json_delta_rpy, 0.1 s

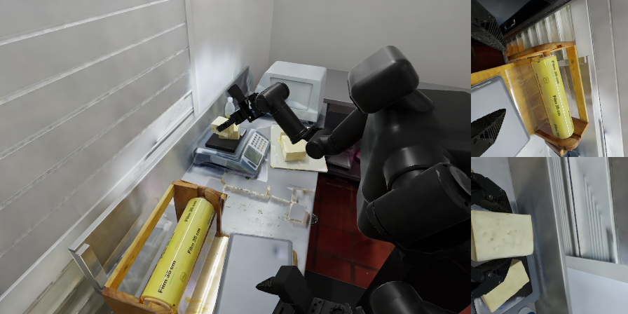R 621 -409 236, 74 -15 -65, -20 -98 -1, 67. L 269 343 259, 79 -19 -59, -25 -97 -2, 95. Camera 199 601 888, 26 -75 -61, -94 -33 1

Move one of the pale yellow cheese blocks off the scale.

{"right": {"position": {"x": -0.5, "y": 26.0, "z": -2.5}, "rotation": {"roll": 0.0, "pitch": -0.2, "yaw": 2.1}, "grip": 0.55}}
